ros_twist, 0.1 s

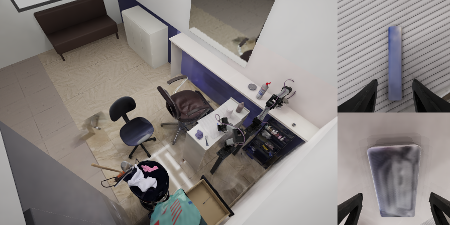R 10 -557 470, 1 -4 -100, -63 78 -3, 89. L 217 98 313, 37 -23 -90, -52 -85 0, 46. Camera -263 1209 2139, 45 -35 -82, -61 -79 0

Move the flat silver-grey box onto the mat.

right_twist: {linear: {x: 0.000, y: 0.005, z: -0.073}, angular: {x: 0.00, y: 0.00, z: 0.00}}
right_gripper: {position: 0.090}
left_twist: {linear: {x: 0.032, y: -0.021, z: -0.062}, angular: {x: 0.01, y: 0.01, z: -0.04}}
left_gripper: {position: 0.046}
